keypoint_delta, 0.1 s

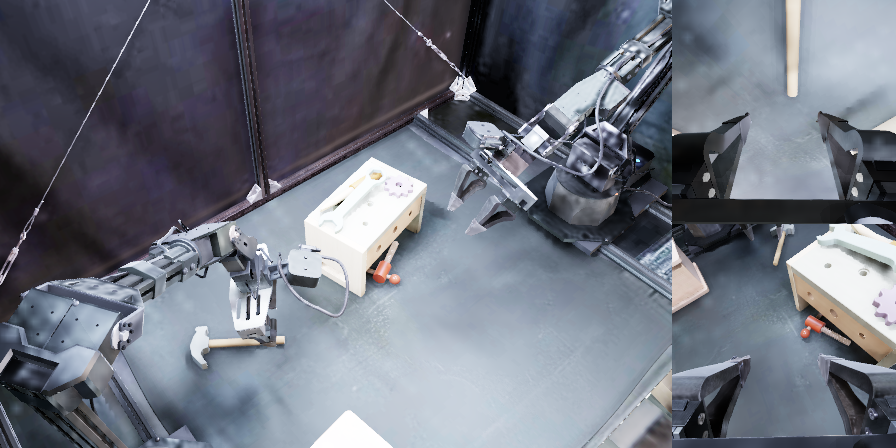R 210 745 693, -67 67 -33, -26 20 94, 63. L -104 827 540, 27 96 1, -5 0 100, 63. Camera 906, 0 74 67, 100 0 0

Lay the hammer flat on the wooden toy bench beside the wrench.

R509502499502501500501499500 L470511499500500497498499497
